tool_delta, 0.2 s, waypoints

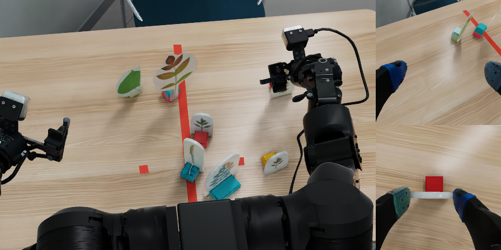R 221 1025 640, -16 81 56, 96 0 27, 47. L -275 901 469, 32 47 82, 93 0 -36, 92. Camera 1120, 0 90 44, 100 0 0

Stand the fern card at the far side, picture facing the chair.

R508503484499502502455 L500500500
